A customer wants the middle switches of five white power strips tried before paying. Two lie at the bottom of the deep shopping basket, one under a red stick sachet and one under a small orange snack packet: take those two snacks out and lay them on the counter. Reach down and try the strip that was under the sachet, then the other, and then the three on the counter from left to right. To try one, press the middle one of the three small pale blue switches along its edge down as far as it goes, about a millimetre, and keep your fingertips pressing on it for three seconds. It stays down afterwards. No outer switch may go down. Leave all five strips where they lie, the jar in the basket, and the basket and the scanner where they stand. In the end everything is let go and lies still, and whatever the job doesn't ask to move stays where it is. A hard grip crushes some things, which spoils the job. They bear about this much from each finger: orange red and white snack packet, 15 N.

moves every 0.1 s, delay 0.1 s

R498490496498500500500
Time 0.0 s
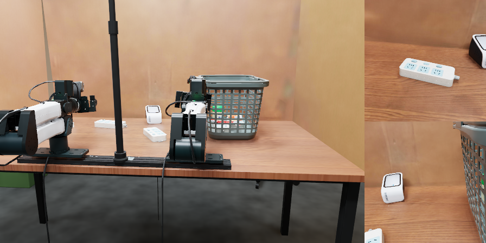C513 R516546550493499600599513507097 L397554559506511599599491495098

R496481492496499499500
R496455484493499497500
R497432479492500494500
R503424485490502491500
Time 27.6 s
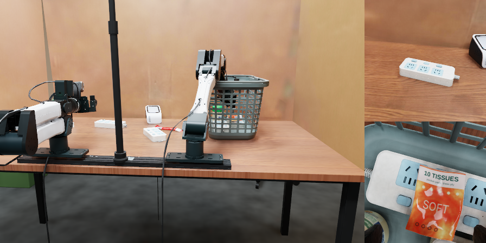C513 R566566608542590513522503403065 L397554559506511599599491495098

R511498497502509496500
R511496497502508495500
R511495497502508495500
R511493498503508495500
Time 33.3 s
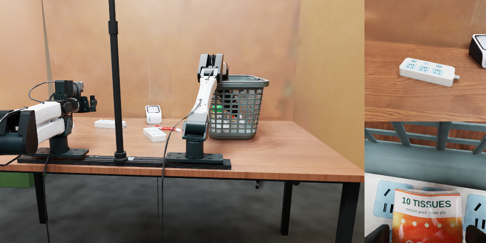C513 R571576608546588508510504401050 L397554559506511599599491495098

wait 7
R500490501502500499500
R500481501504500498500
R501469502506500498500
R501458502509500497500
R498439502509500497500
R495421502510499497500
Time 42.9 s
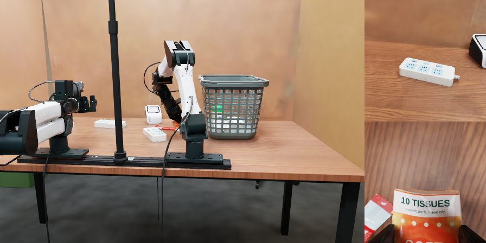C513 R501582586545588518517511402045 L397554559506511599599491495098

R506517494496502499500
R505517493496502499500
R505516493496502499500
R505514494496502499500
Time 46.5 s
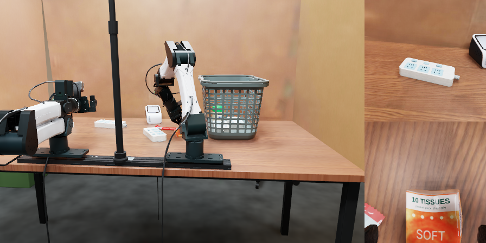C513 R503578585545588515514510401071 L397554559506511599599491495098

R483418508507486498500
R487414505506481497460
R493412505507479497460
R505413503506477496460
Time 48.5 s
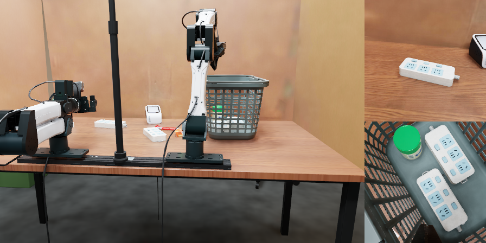C513 R545517587526587542584502446000 L397554559506511599599491495098

R519524503493483498500
R514530505493483499500
R511535506493482499500
R513542506491482499500
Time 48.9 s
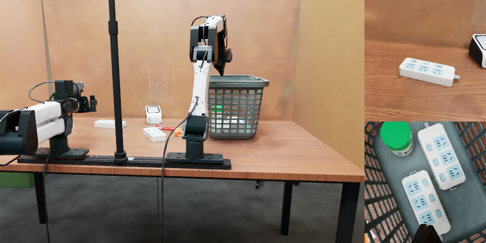C513 R555525588522589540591496459000 L397554559506511599599491495098

R511535503492485500500
R507537503493486500500
R504538504494486499500
R504545504493485499500
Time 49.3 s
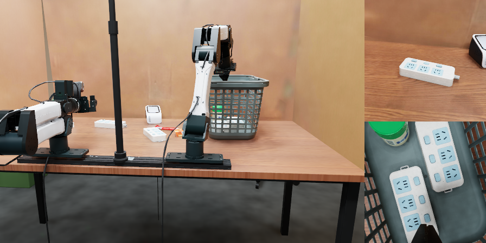C513 R559535590519592535595492469000 L397554559506511599599491495098

R502537502493488500500
R500539501493488500500
R499541502494489499500
R498547501494488499500
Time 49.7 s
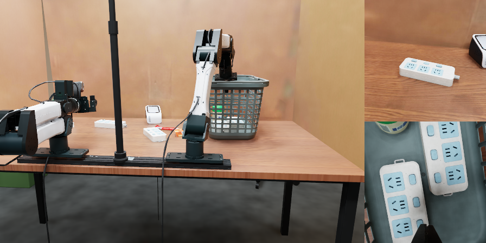C513 R561548592517593532598488481000 L397554559506511599599491495098

R497539499494490500500
R496540497494492500500
R497538499496494500500
R496539497496495500500
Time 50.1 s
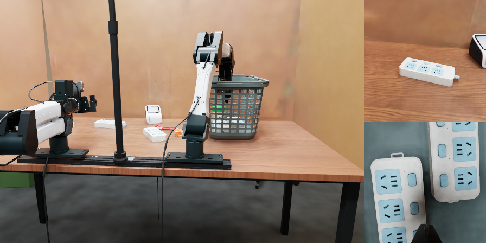C513 R561560592516594529598487488000 L397554559506511599599491495098

R496536496496495501500
R497528496496496501500
R497523497496497501500
R497520497496497501500
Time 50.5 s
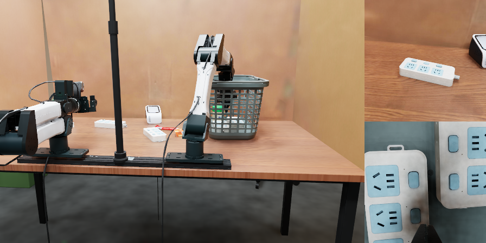C513 R561568592515595527599487491000 L397554559506511599599491495098

R497519497496498502500
R497518497496498502500
R497517497496498502500
R497516497496498501500
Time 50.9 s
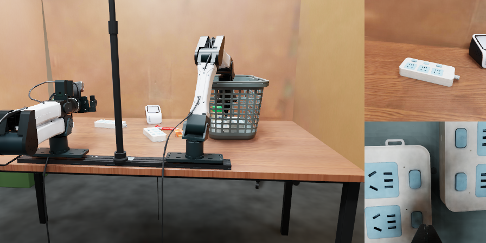C513 R561572592514596524599488492000 L397554559506511599599491495098

R498516497496498501500
R498514497497498501500
R498511498498498501500
R498508498
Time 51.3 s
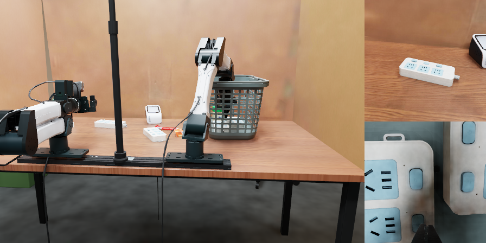C513 R561575591513597522599488493000 L397554559506511599599491495098

R497507498
R497507498
R498507498
R498506498
R498504499
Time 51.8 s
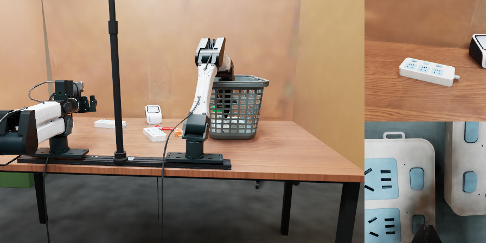C513 R560576591513597521599488494000 L397554559506511599599491495098

R499502499
hold
hold
hold
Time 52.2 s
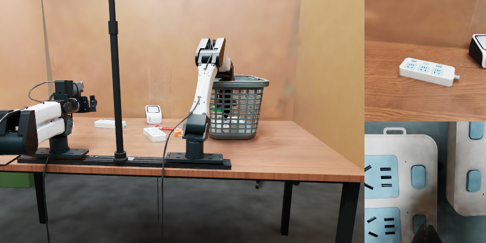C513 R560576591513597521599488494000 L397554559506511599599491495098

hold
R499501502
R497503503499500501500
R497506502
R497507502498500501500
R497503503
R498502503
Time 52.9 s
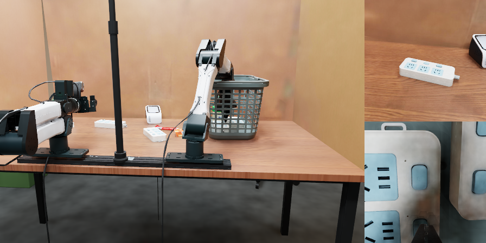C513 R560579590512598519599489494000 L397554559506511599599491495098

R498501503499500501500
R497504501
R497506501498500501500
R496507500
R497507500
R497506500
R496507500
R497507500
R497507500
R497506500
R497506500
R497506500
R496507500
R497506500
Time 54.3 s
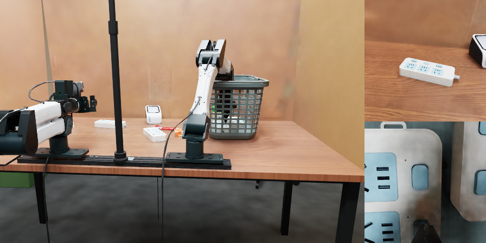C513 R560579590511598518599489494000 L397554559506511599599491495098

R497506500
R497506500
R497506500
R497506500
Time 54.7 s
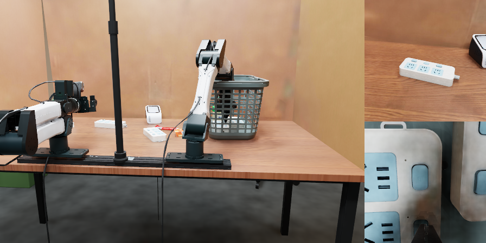C513 R560579590511598518599489494000 L397554559506511599599491495098

R497506500
R497506500
R497506500
R497506500
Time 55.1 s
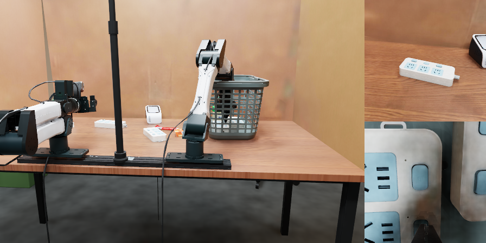C513 R560579590511598518599489494000 L397554559506511599599491495098

R497506500
R497506500
R497506500
R497506500
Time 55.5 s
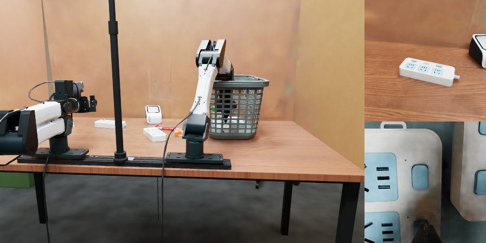C513 R560579590512598518599489494000 L397554559506511599599491495098

R497506500
R497506500
R497506500
R497506500
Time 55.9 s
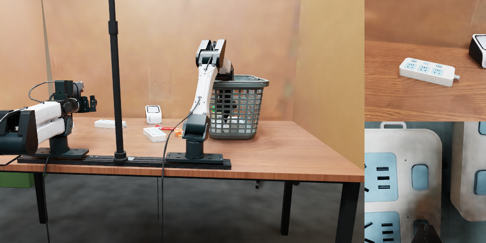C513 R560579590512598518599489494000 L397554559506511599599491495098

R497506500
R497506500
R497506500
R497506500
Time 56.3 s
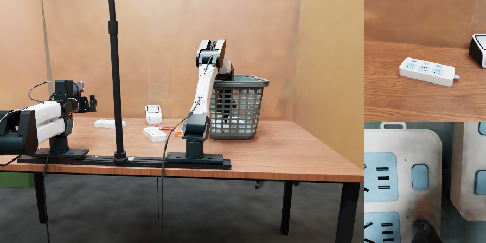C513 R560579590512598518599489494000 L397554559506511599599491495098

R497506500
R497506500
R497506500
R497506500
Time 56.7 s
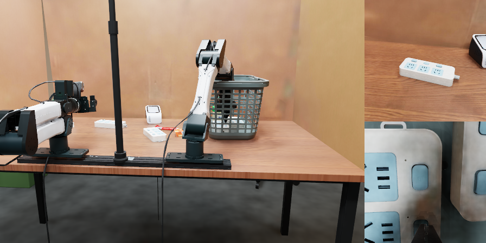C513 R560579590512598518599489494000 L397554559506511599599491495098

R497506500
R497506500
R497506500
R497506500
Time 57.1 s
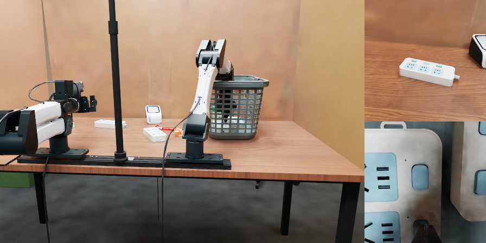C513 R560579590512598518599489494000 L397554559506511599599491495098

R497506500
R497498501500500500500
R498489503502500500500
R498479504505500499500
R498470505507500498500
R507462514510503497500
R516455522513506495500
R522456535515510494500
R525463542515513493500
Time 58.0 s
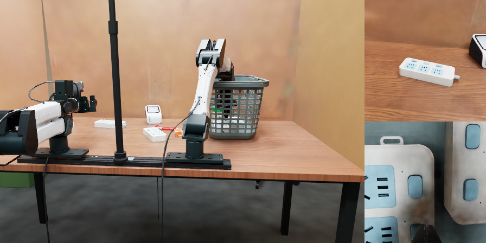C513 R562573595514596525599487491000 L397554559506511599599491495098

R522476538513513494500
R520493531509513495500
R516498526507512496500
R515496526507511496500
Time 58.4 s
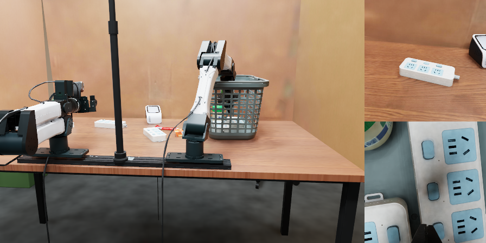C513 R568573605522592531597484479000 L397554559506511599599491495098

R512493524507510496500
R508493518505507497500
R505494512504505498500
R503494509503503498500
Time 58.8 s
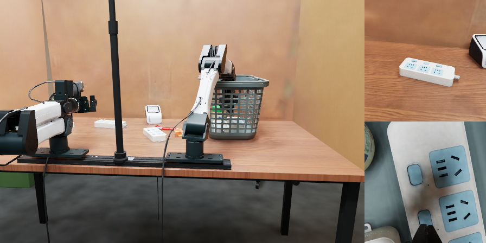C513 R570576608525592531595483473000 L397554559506511599599491495098

R503494508503502498500
R502496507502502499500
R502497506
R502498506501502499500
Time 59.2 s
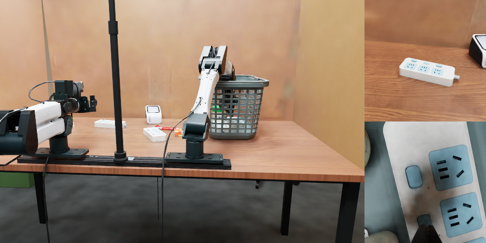C513 R570578608525592530595483472000 L397554559506511599599491495098

R502494506
R502492506502501499500
R502489507503501498500
R502489507503501498500
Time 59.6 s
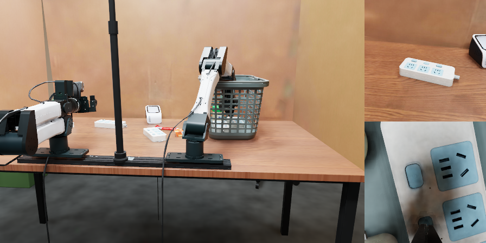C513 R570579608525592529595483472000 L397554559506511599599491495098

R502490506503501498500
R502490507503501498500
R502490506503501499500
R502491505
R501495503
R500497501
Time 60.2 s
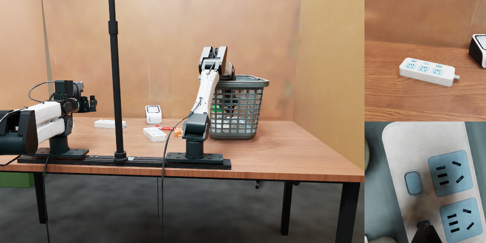C513 R571577610526591531594483471000 L397554559506511599599491495098

R500497501
R500498501
R500498501
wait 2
R502500499
R504501498
R504503497499500500500
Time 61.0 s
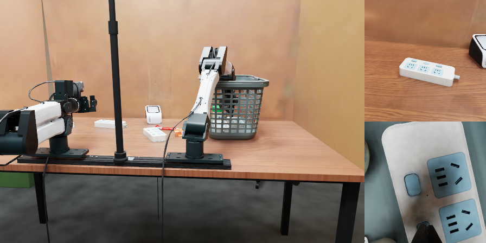C513 R571577610526591532594483471000 L397554559506511599599491495098

R503506497
R503507496
R503508496498500501500
R502511494496500501500
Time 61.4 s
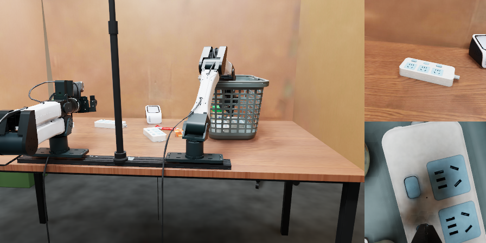C513 R571577610526591532594483471000 L397554559506511599599491495098

R501514493495500501500
R501514493496500501500
R502511494496500501500
R501509494497500501500
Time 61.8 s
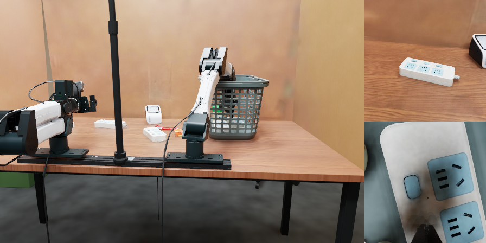C513 R571578610526591531594483471000 L397554559506511599599491495098

R502509494497500501500
R502508494497500501500
R502508494497500501500
R502508494
R501506495
R500505496
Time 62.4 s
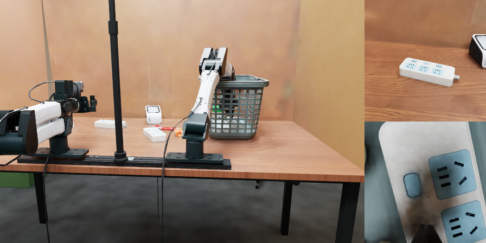C513 R571579610526592530594483471000 L397554559506511599599491495098

R500505497
R500505497
R499504497
R500504497
R500504497
R500504498
R500504498
R500503498
R500503498
R500504498
R500503499
R500503498
R500503498
R500503499
R500503499
R500503499
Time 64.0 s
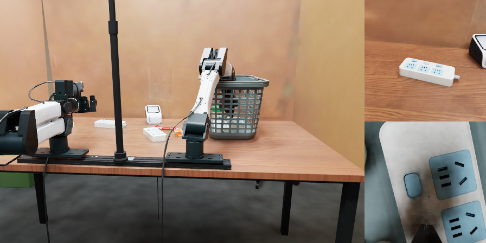C513 R571579610526592530594483472000 L397554559506511599599491495098

R500503499
R500503499
R500503499
R500503499
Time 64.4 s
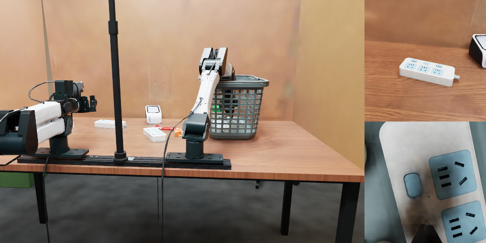C513 R571579610526592530594483472000 L397554559506511599599491495098

R500503499
R500503499
R500503499
R500503498
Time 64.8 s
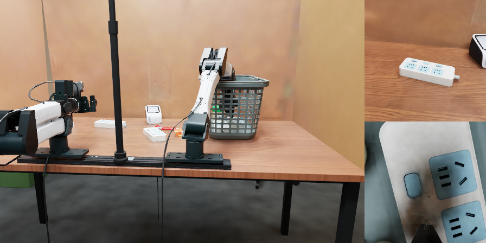C513 R571579610526592530594483472000 L397554559506511599599491495098

R500503499
R500503498
R500503498
R500503498
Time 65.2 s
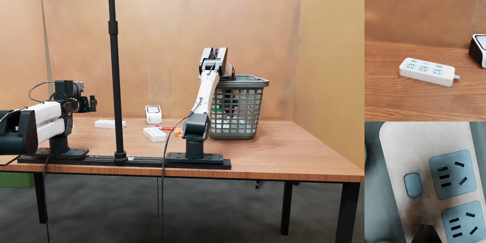C513 R571579610526592530594483472000 L397554559506511599599491495098

R500503498
R500503498
R500503498
R500503498
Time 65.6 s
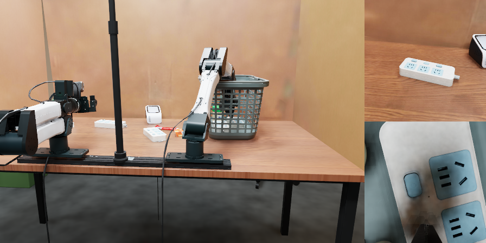C513 R571579610526592530594483472000 L397554559506511599599491495098

R500503498
R500503498
R499503498
R500503498
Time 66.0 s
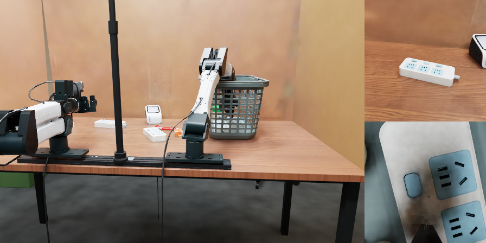C513 R571579610526592530594483472000 L397554559506511599599491495098

R500503498
R500503498
R500503498
R500503499
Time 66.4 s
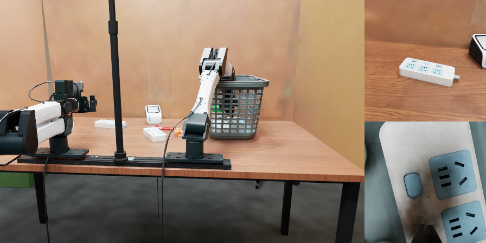C513 R571579610526592530594483472000 L397554559506511599599491495098

R500503498
R500503498
R500503499
R500503498
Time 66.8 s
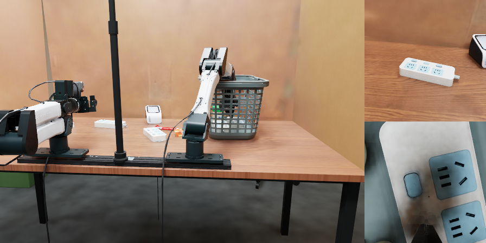C513 R571579610526592530594483472000 L397554559506511599599491495098

R500503498
R500503498
R500493500501500499500 L497500503496500502460
R500484501503500499500 L493500506493499503460
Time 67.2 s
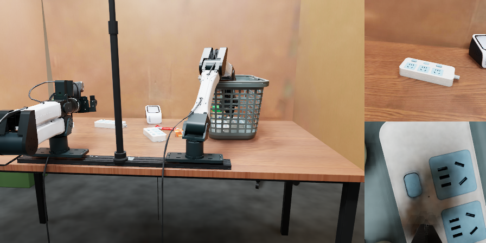C513 R571579610526592530594483472000 L396555559506513599599491495078

R501472502506500498500 L486497514487500506460
R501461503508500497500 L482489520485501509460
R500447502508500497500 L480489525484503510460
R498433502508499497500 L482490526486506510472
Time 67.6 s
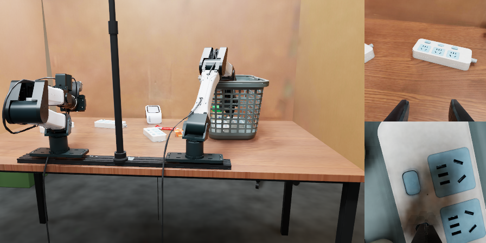C513 R571579609525592529594483472000 L390556563501531595600495501020

R498424509511499496500 L485490523489506508489
R501426518515499494500 L493489515495506506500
R498420516516498494500 L490492516495506506500
R496429513514498495500 L492492512497505505500
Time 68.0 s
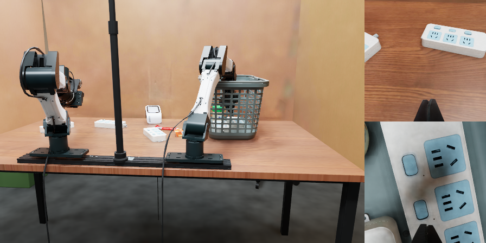C513 R570573606524594525595483472000 L385555570501546589600501498000

R493421512515497495500 L486493518494504505500
R495427513515497495500 L492494511496504504500
R492420511516497495500 L485492518494504505500
R493427511515497495500 L490493512497504504500
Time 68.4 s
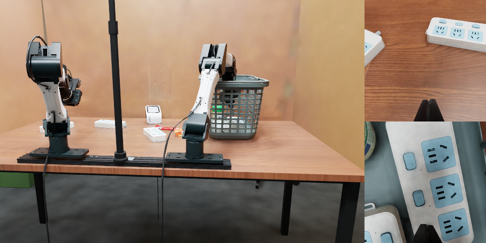C513 R570567605524594525595483473000 L381556574502553585600504495000

R493434512515497495500 L492493510499503504500
R487428509516496495500 L488494514496504504500
R481420505515495496500 L478495524492504505500
R482422507516495496500 L481495521494504505500
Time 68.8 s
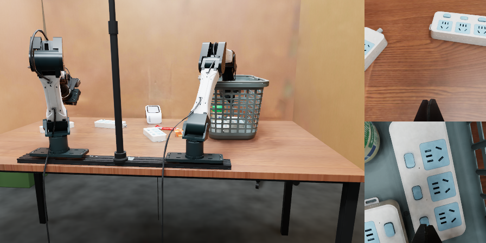C513 R569561604524594525595483473000 L377556578502559581600506493000

R486429512517496495500 L490494512499503504500
R483430507516495496500 L487495514496504504500
R484437506514496496500 L487495514496503503500
R478428504515495496500 L479497521494504504500
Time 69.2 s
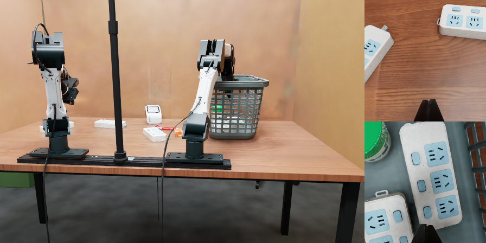C513 R567553603524593528595483475000 L372556584502566575599508490000

R481431505516495496500 L485497514496504504500
R476424502516494496500 L479498521494505505500
R473420499516494496500 L475499524492506505500
R476428501516495496500 L478498521495505504500
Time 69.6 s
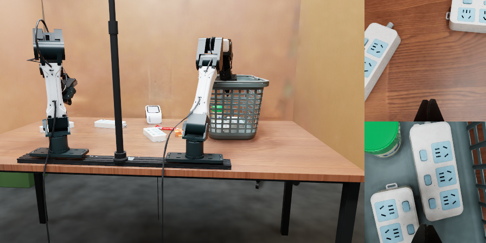C513 R562546601523593529596484478000 L366557589503573568598510486000

R481436504517496496500 L486497513498504504500
R477436499515495496500 L484499515496504504500
R469433495515494497500 L474501524493505504500
R472435497515495497500 L477502520494504504500
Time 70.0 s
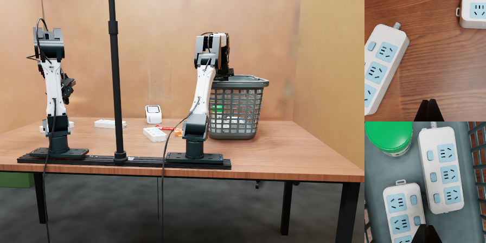C513 R558540600522592531597483481000 L361558595503577563598511481000

R470429495517495496500 L475504520494504505500
R477436496516496497500 L482500514496504504500
R470437493515495497500 L473503520494504505500
R463436490515495497500 L469507522491505505500
